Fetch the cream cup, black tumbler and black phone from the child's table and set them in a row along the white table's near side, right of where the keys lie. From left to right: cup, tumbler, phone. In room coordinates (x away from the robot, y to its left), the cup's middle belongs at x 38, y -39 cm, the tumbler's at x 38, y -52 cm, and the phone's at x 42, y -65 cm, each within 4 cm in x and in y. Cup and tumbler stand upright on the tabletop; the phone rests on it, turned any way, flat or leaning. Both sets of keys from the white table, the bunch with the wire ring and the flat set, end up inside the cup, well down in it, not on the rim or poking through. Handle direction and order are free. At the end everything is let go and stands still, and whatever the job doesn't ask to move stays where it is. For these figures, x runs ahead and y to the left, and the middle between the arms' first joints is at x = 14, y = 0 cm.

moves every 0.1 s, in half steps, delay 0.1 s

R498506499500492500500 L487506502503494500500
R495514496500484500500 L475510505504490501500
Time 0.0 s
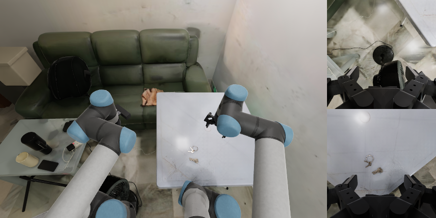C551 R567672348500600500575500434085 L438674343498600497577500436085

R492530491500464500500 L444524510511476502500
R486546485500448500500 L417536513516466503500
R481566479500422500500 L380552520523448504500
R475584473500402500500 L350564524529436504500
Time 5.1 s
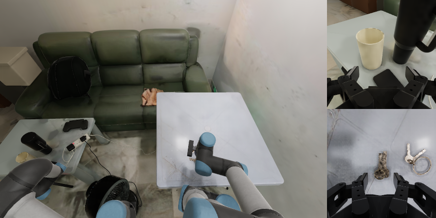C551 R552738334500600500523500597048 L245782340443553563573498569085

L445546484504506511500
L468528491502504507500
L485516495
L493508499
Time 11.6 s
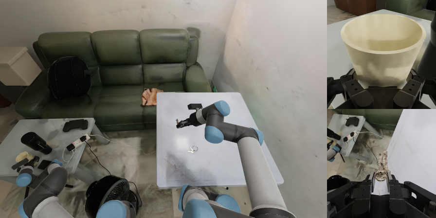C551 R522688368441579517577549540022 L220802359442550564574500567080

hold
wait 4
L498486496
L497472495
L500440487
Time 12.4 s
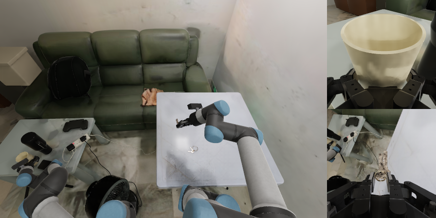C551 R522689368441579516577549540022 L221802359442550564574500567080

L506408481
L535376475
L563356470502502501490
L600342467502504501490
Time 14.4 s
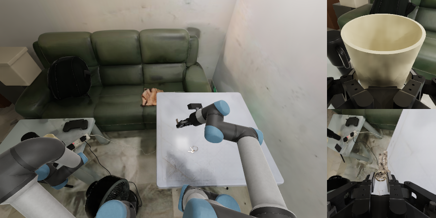C551 R522688368441579517577549540022 L316736366465551579591499541080

L732424571503536508490
L733428567504536511490
L733432564504538514490
L733436561504538520490
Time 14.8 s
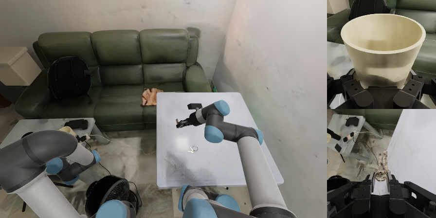C551 R522688368441579516577549540022 L347727376477550584597503524080

L731440557506540524490
L732444552508540528490
L732446550509540529490
L732452547511542533490
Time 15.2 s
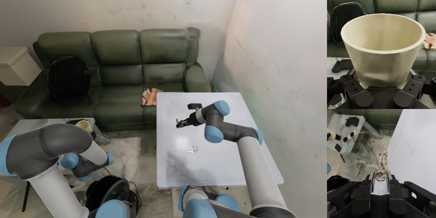C551 R522688368441579516577549540022 L372722382486547587599511510080

L732454544511542536490
L731458541511542539490
L730462537512542542490
L731466533515544544490
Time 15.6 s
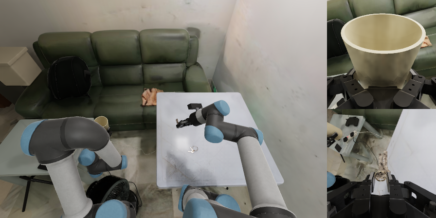C551 R522688368441579516577549540022 L403717389496541591596528492080

L729468531515544547490
L730472527518544550490
L729478526517544551490
L729480523517546554490
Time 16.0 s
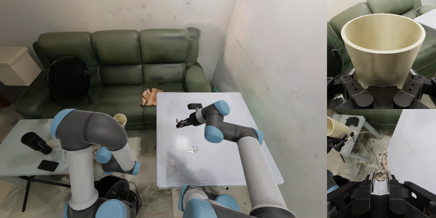C551 R522689368441579516577549540022 L427714392504536593587545479080

L729484523518546555490
L730484521518546555490
L730486521518546555490
L727486522518546555490
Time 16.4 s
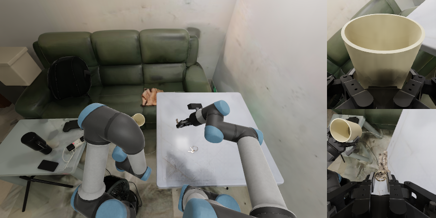C551 R522689368441579516577549540022 L455713395514532594569565467080

L724486522518544555490
L703488519518540550490
L683488518515536544490
L644490514512528535490
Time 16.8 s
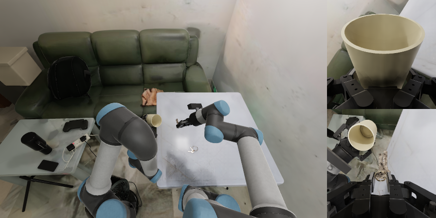C551 R522689368441579516577549540022 L481712398524530592546580462080

L611492512509522526490
L573492507507514517490
L544494504505508510490
L523494501503504505490
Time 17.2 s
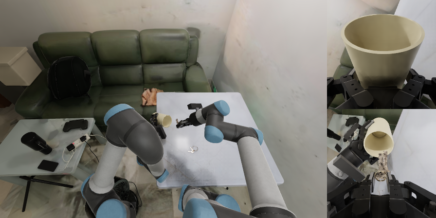C551 R522689368441579516577549540022 L493711399529530591534586461080

L510496501
L504496501
L502496501
L502496501
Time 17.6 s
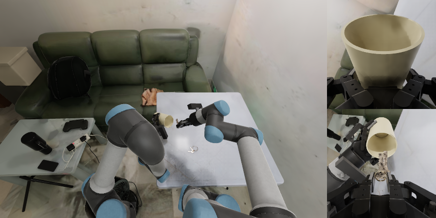C551 R522689368441579516577549540022 L495711399529530591533586462080

hold
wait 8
R492510509
R484518518
R467532535
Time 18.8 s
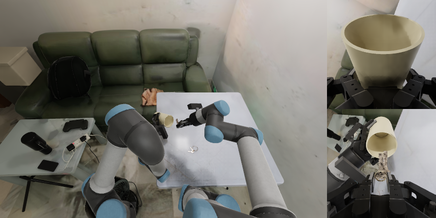C551 R521689369441579517577549540022 L495710399529529591533586462080

R453546549
R439554558
R432558563
R434554562
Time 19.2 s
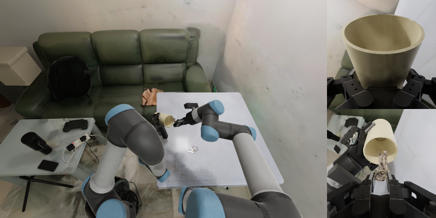C551 R515695375441579516577549540022 L495710399529529591533586462080

R439548558
R447540549
R455534543
R468524531
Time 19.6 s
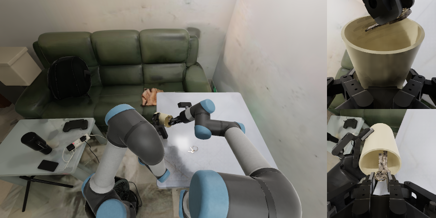C551 R509700380441579516577549540022 L495710399529529591533586462080

R479516521
R488508514500500500514
R493504508500500500505
R496500505500500500505
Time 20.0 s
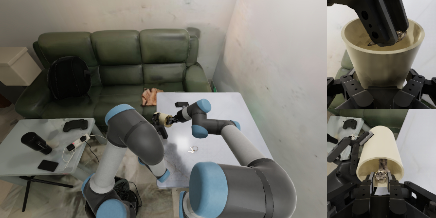C551 R507702383441579516577549540023 L495710399529529591533586462080

R497500503502500501505
hold
hold
hold
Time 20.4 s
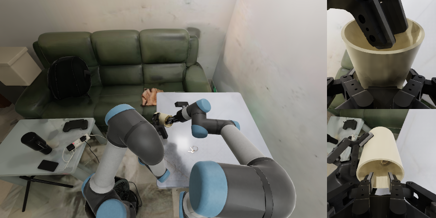C551 R506702383441579517577549540027 L495710399529529591533586462080

hold
hold
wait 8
R509492492
R519484484
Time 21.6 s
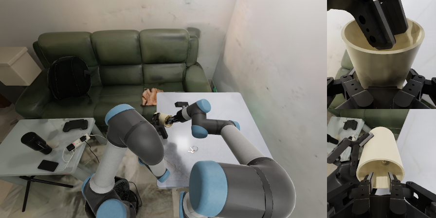C551 R506702383441579517577550540027 L495711399529529591533586462080

R539468465
R556454448
R580454432503486497505
R601458420507472492505
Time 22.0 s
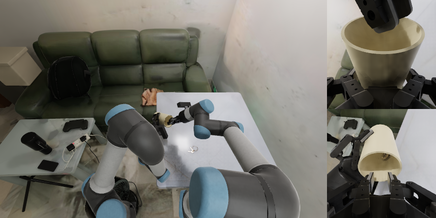C551 R511698379441579516577550540027 L495711399529529591533586462080

R611492424513444491514
R614522432519420487514
R612550441525400492521
R611566451528388498519
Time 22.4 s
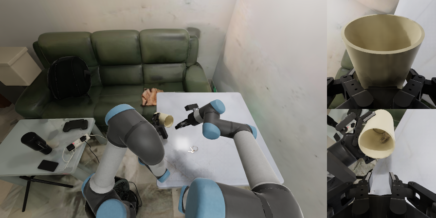C551 R525698370442581506567543560037 L495711399529529591533586462080

R610576455531382511523
R610580458531378519519
R609584459534378532539
R609584459536376541534
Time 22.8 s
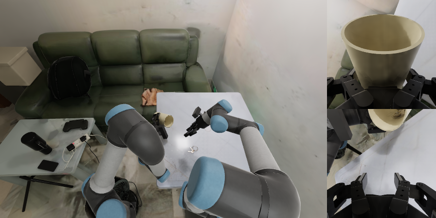C551 R539709364440578485522535591058 L495711399529529591533586462080

R608584461539382552529
R606582462540386561525
R595574466539400562517
R586566471536414560500
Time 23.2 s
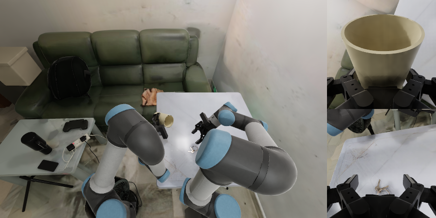C551 R550717359436570468477522595085 L495711399529529591533586462080

R566550478528434550500
R551538483523452541500
R532524491513470527500
R520516496510482516500
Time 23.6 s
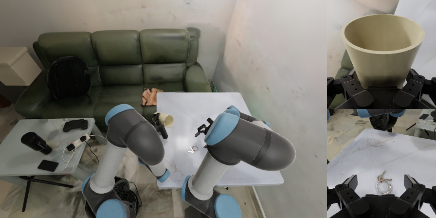C551 R558724356432560457449503586085 L495711399529529591533586462080

R511508499505490510500
R507504501502496504500
R504502501
R503502503
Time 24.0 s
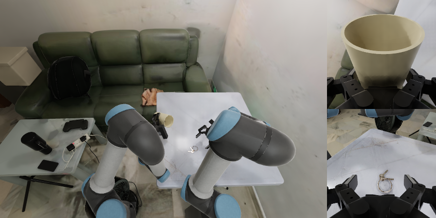C551 R558724356432558456447501585085 L495711399529529591533586462080

hold
hold
hold
hold
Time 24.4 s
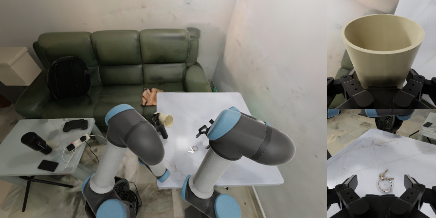C551 R559724356432558456447501585085 L495711399529529591533586462080

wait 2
R491510495501500498481
R484518491501500498481
R470536482500500500460
R458548475500500500460
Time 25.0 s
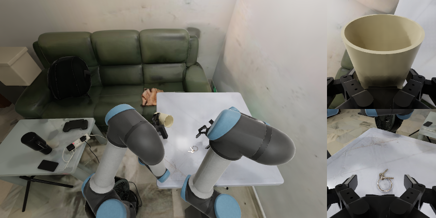C551 R557726356432559456447501585071 L495711399529529591533586462080

R453556472500500500460
R451558471500500500460
R455556472500500500469
R458552475500500500481
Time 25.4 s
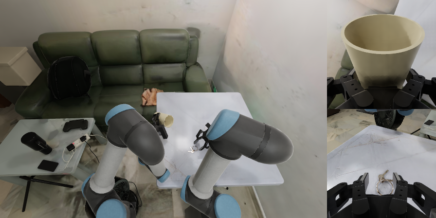C551 R553732353432559457447501585040 L495711399529529591533586462080

R467544480500500500486
R473536482
R482524487
R487516491
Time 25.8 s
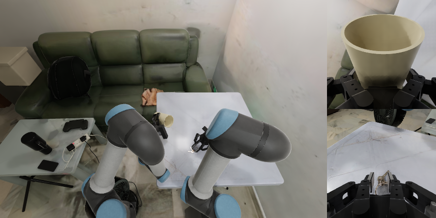C551 R549737351432559457447501585026 L495711399529529591533586462080

R492510493500500503475
R494506495500500503475
R495502496499500502475
R495502496
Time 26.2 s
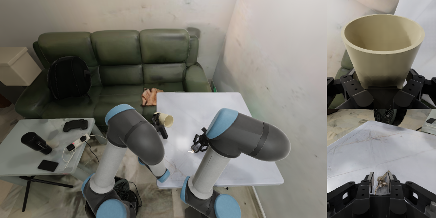C551 R549738351432559457447500585011 L495711399529529591533586462080

R497500497499500502483
hold
hold
hold
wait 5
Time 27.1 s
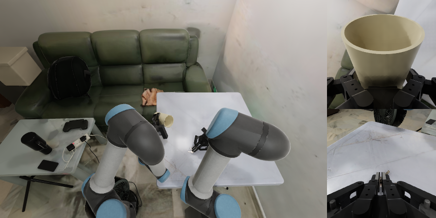C551 R548738350431558456447501585004 L495711399529529591533586462080

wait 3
R500488500
R500474500
R497446503500504497496
R496420505500508494496
R483396517496532480496
R469382526491554468496
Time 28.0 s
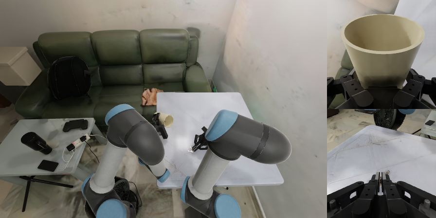C551 R547730350431560459451503587004 L495711399529529591533586462080

R453376539484584460496
R438376547478606458496
R429376552476622466496
R423376555474630475496
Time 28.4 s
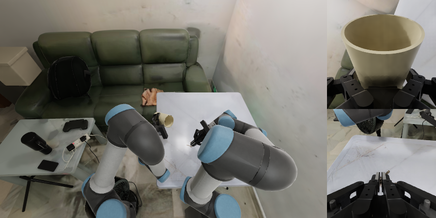C551 R542718355431568477483515597004 L495711399529529591533586462080

R419376557474632491496
R419376557475632502496
R420376555476624519496
R422378554477618530496
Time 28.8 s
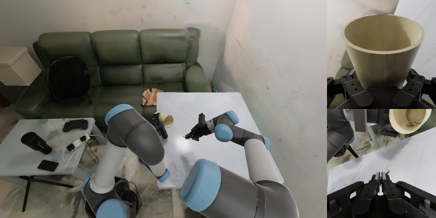C551 R533704362430571509537525589004 L495711399529529591533586462080

R427386548479602537496
R434396543482586540496
R448416532487564536496
R458434524489548531496
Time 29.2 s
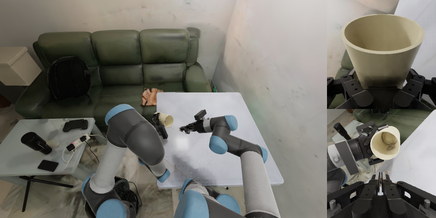C551 R524691368429563533565540565004 L495711399529529591533586462080

R471456515494530522496
R482472508497518513496
R490484505499510507496
R496490502499504504496
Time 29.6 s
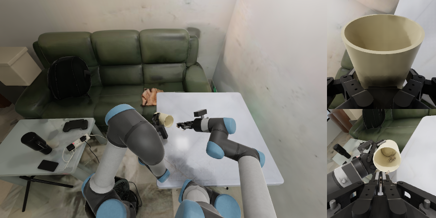C551 R521686370429558540569547555004 L495711399529529591533586462080

R497494500
R500496500
hold
hold
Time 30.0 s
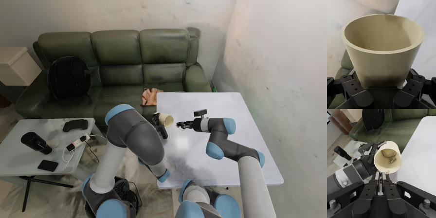C551 R521686370428557540569548554004 L495711399529529591533586462080

hold
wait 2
R493504508
R486512517
R471524530
